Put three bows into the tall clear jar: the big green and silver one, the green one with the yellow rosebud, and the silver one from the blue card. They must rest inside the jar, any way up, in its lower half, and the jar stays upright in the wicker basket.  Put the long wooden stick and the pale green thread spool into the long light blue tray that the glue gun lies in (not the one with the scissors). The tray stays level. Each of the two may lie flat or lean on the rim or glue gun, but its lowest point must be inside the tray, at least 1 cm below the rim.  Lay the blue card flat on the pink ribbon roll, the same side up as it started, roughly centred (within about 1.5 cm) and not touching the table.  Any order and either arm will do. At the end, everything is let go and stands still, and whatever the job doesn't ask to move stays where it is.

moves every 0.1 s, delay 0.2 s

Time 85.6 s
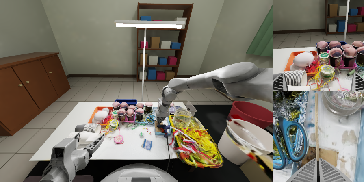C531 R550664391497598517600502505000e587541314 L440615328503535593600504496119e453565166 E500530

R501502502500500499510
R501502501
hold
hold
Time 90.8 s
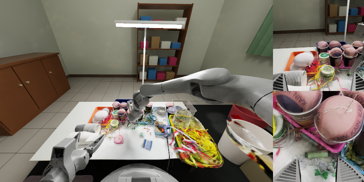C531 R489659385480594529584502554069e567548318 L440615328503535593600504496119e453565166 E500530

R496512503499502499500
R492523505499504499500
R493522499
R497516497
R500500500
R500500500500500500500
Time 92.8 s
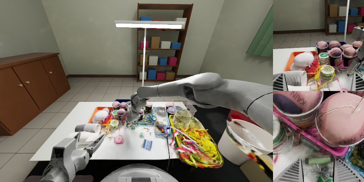C531 R487663387481594530586502551053e563551317 L440615328503535593600504496119e453565166 E500530

hold
hold
R502494497
R505487493
R505482493
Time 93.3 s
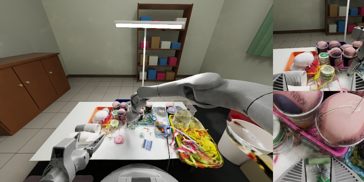C531 R487662387481594530586501551047e564551317 L440615328503535593600504496119e453565166 E500530

R505482493
R503489497
R500496500
hold
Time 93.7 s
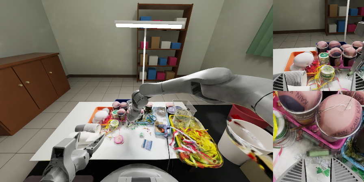C531 R489657384481594529586501551047e569547318 L440615328503535593600504496119e453565166 E500530

hold
hold
R498502501500500500523
R498505501499500500523
R498507502499500500513
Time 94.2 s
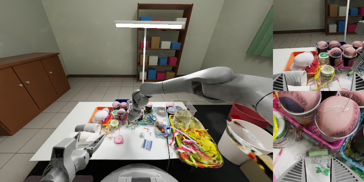C531 R489656384481594530586501551053e569546318 L440615328503535593600504496119e453565166 E500530

R499508499
R499509499
R500509500
R502508499
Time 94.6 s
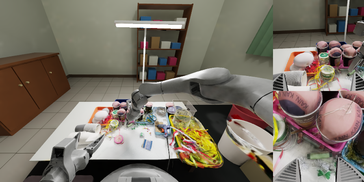C531 R487657385480594529586502551070e567547318 L440615328503535593600504496119e453565166 E500530

R503506498
R503505498
R502504499
R502504499
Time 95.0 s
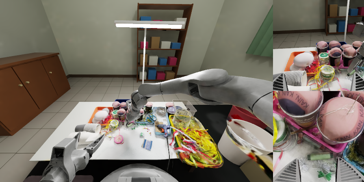C531 R487658385480594529586502551070e566548318 L440615328503535593600504496119e453565166 E500530

R502504498
R502503499
R501502499
R501502499
hold
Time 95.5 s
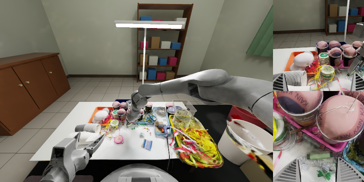C531 R488659385481594529586502551070e566549318 L440615328503535593600504496119e453565166 E500530

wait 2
R498512504
R496524508
R496521505
R496514501
R498507502
R499505501
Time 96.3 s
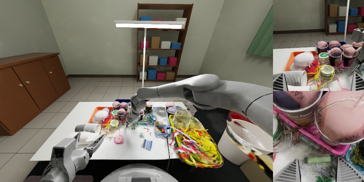C531 R487665387481594529586502551070e562552317 L440615328503535593600504496119e453565166 E500530

R499503501
R499503500
R500502500500501500479
R500502500500501500479
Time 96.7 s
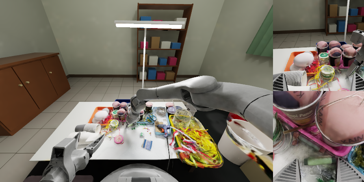C531 R486667387481594529586502551070e561554316 L440615328503535593600504496119e453565166 E500530

R502502501500501499490
R502502501500501499492
R502502501500501500492
R502502500500501500492
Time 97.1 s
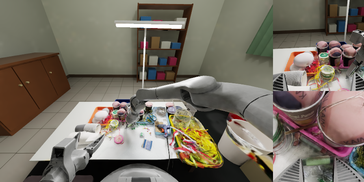C531 R486667387481594529586502551057e561554316 L440615328503535593600504496119e453565166 E500530

R505490497
R507478493
R505470493
R504467495e518488502
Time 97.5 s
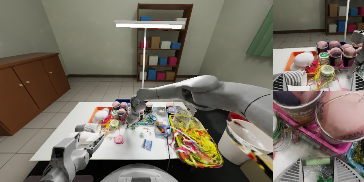C531 R487665386482594529586501551057e563553317 L440615328503535593600504496119e453565166 E500530

R501479500e510495501
R503495500
hold
hold
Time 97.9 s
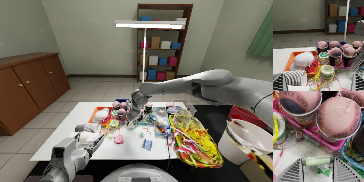C531 R488656384481594530586501550057e569548317 L440615328503535593600504496119e453565166 E500530

hold
hold
hold
hold
hold
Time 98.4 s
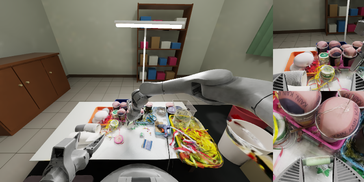C531 R489656384481594530586501550057e569548317 L440615328503535593600504496119e453566166 E500530

hold
R514494499 L504500505498504501500
R527489499 L508499511495509501500
R535486501 L511495515495511501500e457532517
R523490502 L509493512498507500500e463520512
R524490503 L511495510497508501500
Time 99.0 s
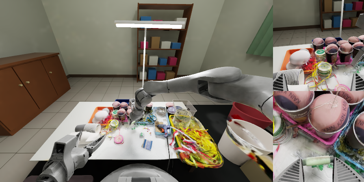C531 R495653383481594529586502550057e575546317 L442616330509540591599505488119e448571169 E500530

R530489501 L511497511495509501500
R536487502e530497491 L513495515496511501500
R523491503e519502494 L509494511498507501500
R525497503499500499490 L509495510498507501500
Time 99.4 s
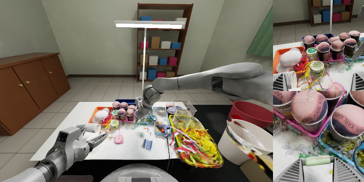C531 R506648382481594529586502550057e585542315 L445615334519546586597505476119e434581177 E500530

R531497503 L512498510496510500500
R537493506500501498490 L512497512495511501500
R524496504 L508497509497507501500
R523498506500501498490 L508498509497507501500
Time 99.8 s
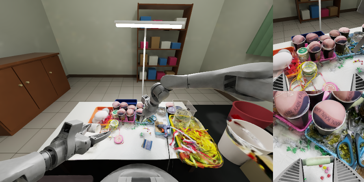C531 R517646383482594528587501550057e592541312 L449614337529551581593504464119e423590190 E500530

R531500507499500497490 L510501508495509501500
R538500510499501496490e510504495 L510500511495510502500
R525500508e507506496 L506499508497507501500
R526505505499501498490 L507500507497506502461e473490523
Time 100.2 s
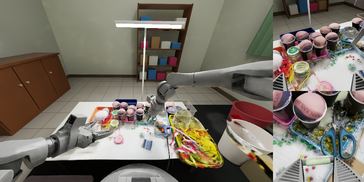C531 R528645384486595527587499550057e596539310 L453615340537557573588502453119e411594205 E500530

R533505507499501497490 L512503507494506502461e456472525
R539504509499502496490 L509505509493506504480
R524502508 L505504507494505503500e453459531
R524503508500501498490 L509506508491501505500e455456549
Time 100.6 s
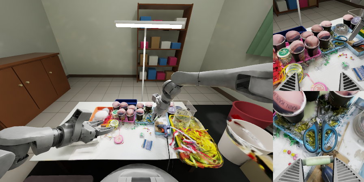C531 R540646386490596526587496548057e599540309 L458615342543560567584501445077e399589216 E500530

R531506509499501497490 L515509511490498507500e459453565
R537508511499502496490e499507500 L519511511488496508500e461440578
R523505508499501497490e498506501 L510508510490496507500e468442562
R512519505 L508513509488494509500e471421569
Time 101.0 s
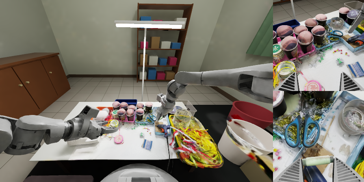C531 R552647389494597525588494547057e600541308 L465618344544567560582498443078e386576230 E500530

R509530509 L511518509487493510500e482417579
R508533509 L505513514491493510500e497441572
R503526507 L508507519493493510500e510474573
R500520505 L517505520492493509500e516456583
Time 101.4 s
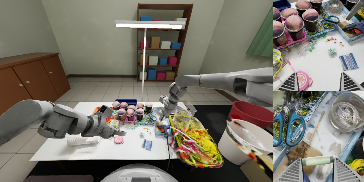C531 R558655392496597524588493547057e598544308 L474627341536580548584494446078e378556255 E500530

R499516504 L523501519493495507500e520442582
R499513504 L523506518491493508500e533423592
R499510504 L523511519488491511500e552407600
R500508503 L519513518488491512500e559413593
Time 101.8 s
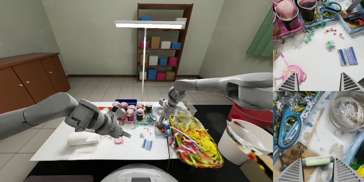C531 R558662394496597523588493547057e595548309 L482633341530587539586493449078e383547277 E500530

R500505502 L516519520487490516500e575414592
R500503502 L513522523486490518500e587421585
R500502502 L507519527490491518500e585433567
R500502502501500499514 L513512531493493515500e583454549
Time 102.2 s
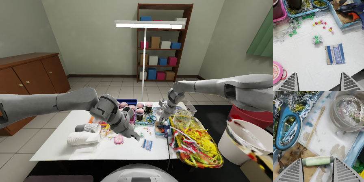C531 R558664394496597523588493547057e594549309 L494640338525594524588488455078e396534298 E500530

R500502502501500499511 L530506524494496509500
R498502501500500500507 L528514505492498505500
R499502501 L526520498491499504500
R500501501 L527523497491498504500e560503511
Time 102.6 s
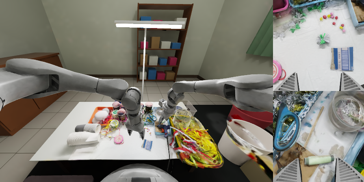C531 R558664395496597524588492546066e594550309 L501646345506599512594499465078e425520317 E500530

L526521497492498504500e560500507
R501490498 L528517503497500502500
R501479495 L528522501
R501471494e512492496 L527528496
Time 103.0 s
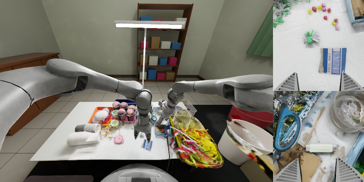C531 R558664394497597524588492546066e594549309 L510655345501600501595500469078e446522321 E500530

R501481497e508496497 L516518497e526506498
R503484492 L506507496e516496498
R502478491 L504498502
R502473495 L502499502
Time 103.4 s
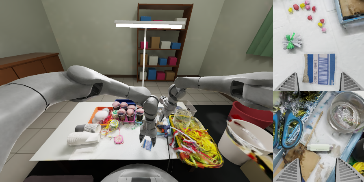C531 R558655393496597524588492546066e597547308 L518663344500600500595500468078e457527321 E500530

R501483498
R500486498
R500486497 Le505494499
R500485498 Le506494499
